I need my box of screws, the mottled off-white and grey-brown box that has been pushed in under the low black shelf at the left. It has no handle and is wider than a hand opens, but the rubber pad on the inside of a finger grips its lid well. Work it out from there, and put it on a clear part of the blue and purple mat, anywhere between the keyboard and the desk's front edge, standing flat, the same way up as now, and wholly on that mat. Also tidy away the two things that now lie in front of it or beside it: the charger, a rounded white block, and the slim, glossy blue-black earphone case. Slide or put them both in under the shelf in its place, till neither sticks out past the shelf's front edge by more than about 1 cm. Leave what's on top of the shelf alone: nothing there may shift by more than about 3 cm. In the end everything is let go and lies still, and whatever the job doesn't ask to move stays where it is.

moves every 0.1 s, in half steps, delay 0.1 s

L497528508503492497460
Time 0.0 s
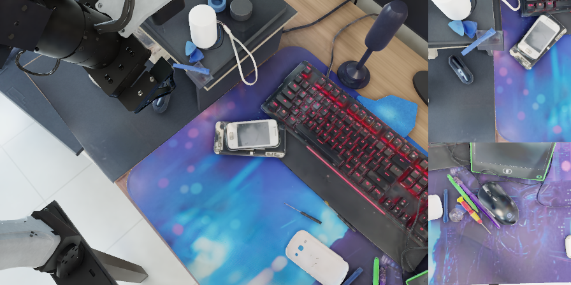C569 R568612215533590530565502424098 L477608319537587533566500425098

L493558514505484491460
L488556507504484494479
L480556504503480492500
L478558516508476488500
L475574517508472488500
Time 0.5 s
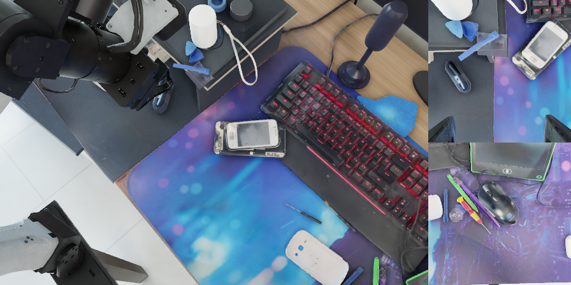C569 R568612215533590530565502424098 L478619322540584538570499428057

L476556510504478494500
L476556510504478494500
L477560518509474490500
L474576520508470488500
L476558510503476492500
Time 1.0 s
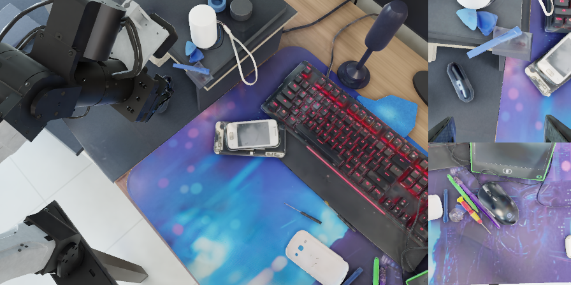C569 R568612215533590530565502424098 L476633326540578547578497438057

L475558513501476493500
L477560518507474491500
L474576520507470491500
L474558511504476494500
L473558513504476494500
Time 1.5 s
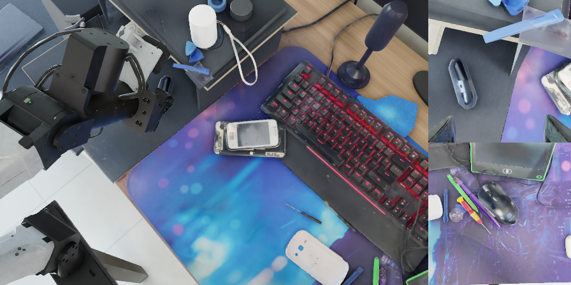C569 R568612215533590530565502424098 L474648329539574555585494448057

L476560521509474490500
L473574518507472491500
L473564509501476493500
L474558511500476496500
L477550512500478496500
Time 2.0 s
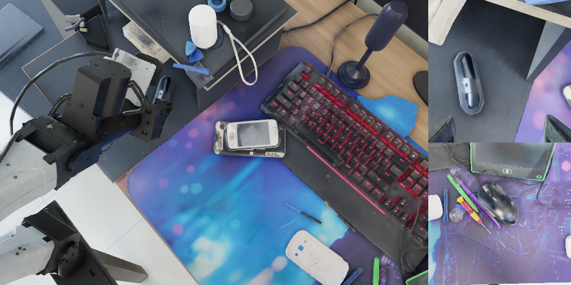C569 R568612215533590530565502424098 L472659332537568563590490458057

L476550510500480496500
L477544507499482498500
L479536507499484498500
L481530506499486498500
L483528505500488500500
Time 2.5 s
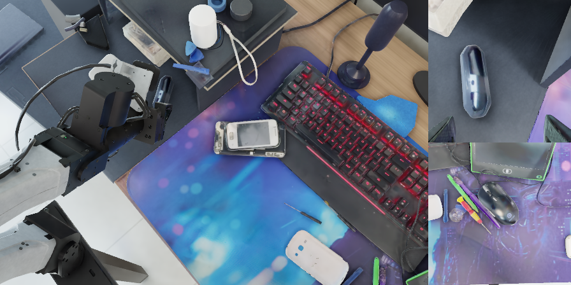C569 R568612215533590530565502424098 L471667334534566567593488465057

L483526505500488500500
L483526505500488500500
L482526503500488500500
L484520502500490500500
L485514500500492500500
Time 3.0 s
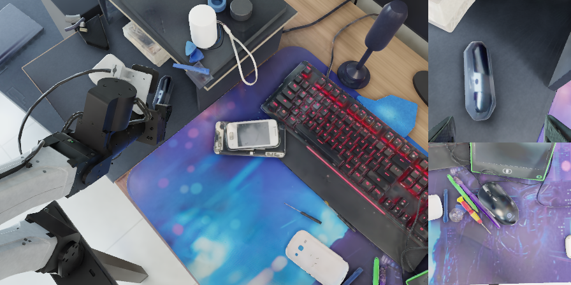C569 R568612215533590530565502424098 L470670335533565569594487468057

L486508502500492500500
L486508502500492500500
L487506501499494503500
L487508499499494503500
L489506500
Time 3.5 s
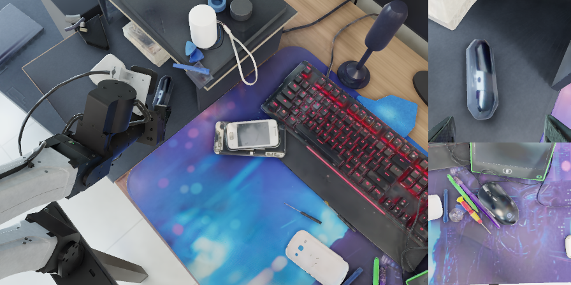C569 R568612215533590530565502424098 L470671336532564570594486469057

L491506499
L496502500
hold
hold
hold
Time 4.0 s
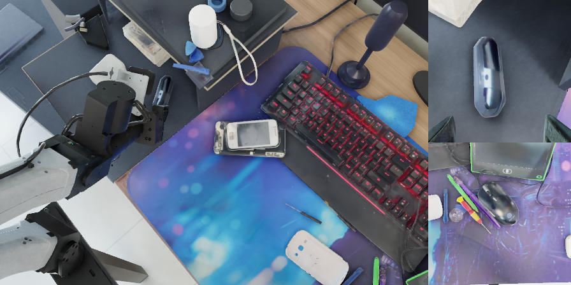C569 R568612215533590530565502424098 L469672336530565570595487471057

L503520518
L504534535
L505546537
L510532528
L515518526502508499500
L520508528504508498500
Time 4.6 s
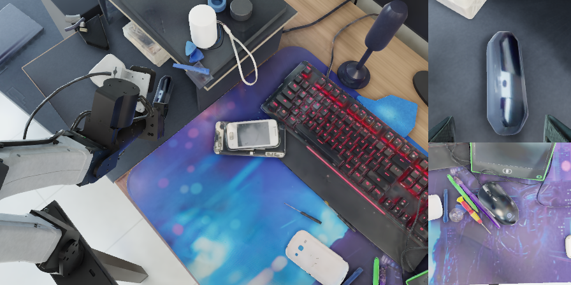C569 R568612215533590530565502424098 L467680341526566570596488475057

L522506528504508498500
L523498529505508496500
L523492529507508495500
L523492529507508495500
L525492529507508497500
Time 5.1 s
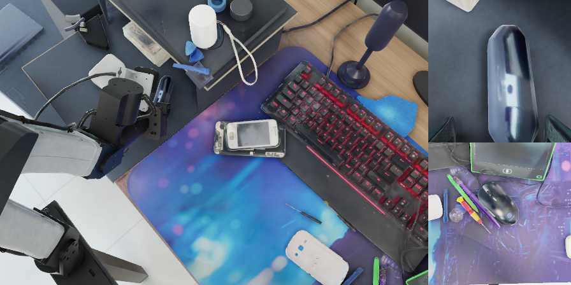C569 R568612215533590530565502424098 L468685343527567569596488475057

L523494529506506498500
L521492524506506498500
L518490518504506498500
L516492513504506498500
L515490511504508498500
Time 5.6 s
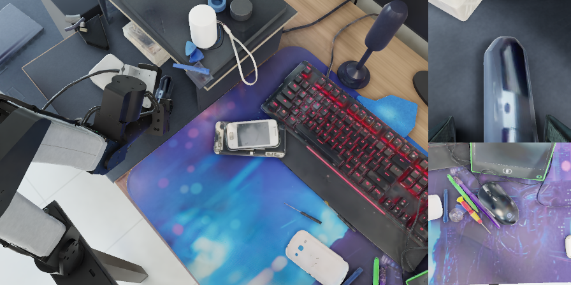C569 R568612215533590530565502424098 L469685346527566570596487475057

L517492510503508497500
L517490510503508497500
L515490509504506498500
L509492507
L507494506
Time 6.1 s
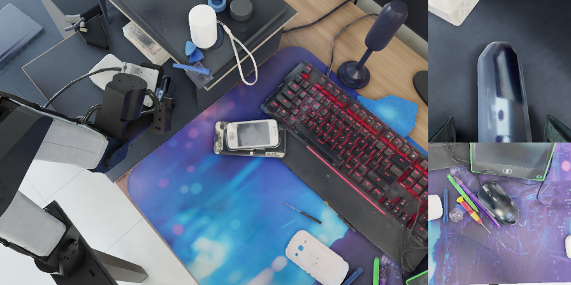C569 R568612215533590530565502424098 L470685346529566570595487473057

L504496505
L503496503
L501496502
hold
hold
L500498500500500500460
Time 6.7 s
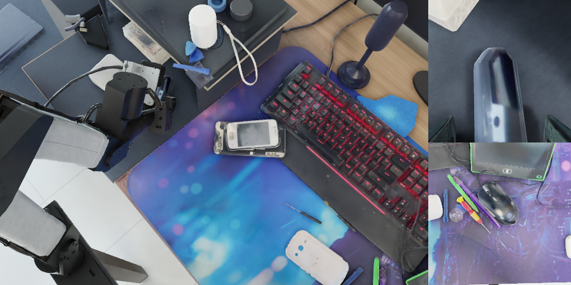C569 R568612215533590530565502424098 L471684347530565570595487472057

L500498500500500500460
L500498500500500500465
L500498500500500500471
L500498500500500500471
L500498500500500500471
